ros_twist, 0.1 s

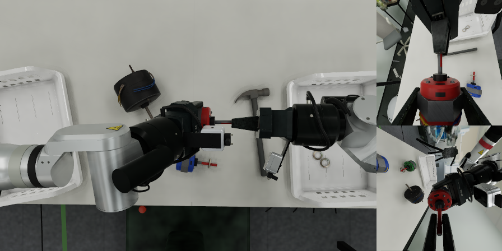R 318 -103 307, 0 99 -17, 1 17 99, 8. L 315 -15 297, 28 -54 -79, -96 -8 -29, 70. Camera 303 -3 896, 1 1 -100, 2 -100 -1

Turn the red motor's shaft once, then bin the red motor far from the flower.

right_twist: {linear: {x: 0.005, y: -0.002, z: 0.003}, angular: {x: -0.03, y: 1.99, z: -0.34}}
right_gripper: {position: 0.000}
left_twist: {linear: {x: 0.003, y: -0.002, z: -0.004}, angular: {x: -0.06, y: -0.52, z: 0.05}}
left_gripper: {position: 0.055}
